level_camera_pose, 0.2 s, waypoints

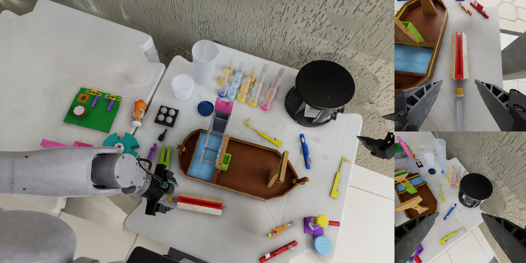R 430 607 268, -24 79 57, 81 -16 57, 82. L -75 838 141, 50 86 -8, -16 0 -99, 65. Camera 897, 0 92 39, 100 0 0
R607652317476579557581484557082 L481709285550586492484500401065

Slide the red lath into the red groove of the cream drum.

R608652317476579557581484556082 L481710285550586493485500401064
